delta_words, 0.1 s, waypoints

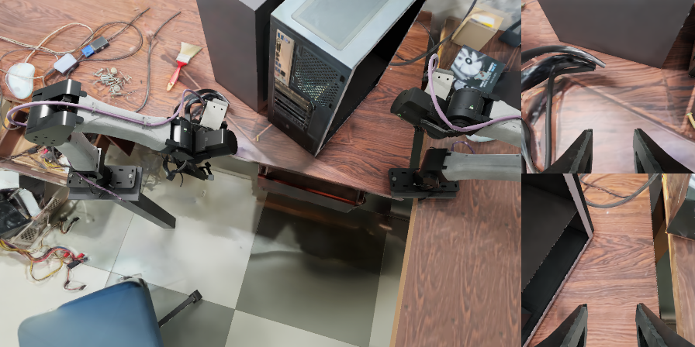R 400 777 444, 13 69 71, 97 6 -23, 32. L -125 872 431, 22 64 74, 94 6 -33, 26. Camera 979, -1 95 30, 100 1 0

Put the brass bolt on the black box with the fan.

R left 5 down 2 near 20 tipaway 1 tipright 2 close 1 L left 31 up 33 away 7 cw 11 open 1
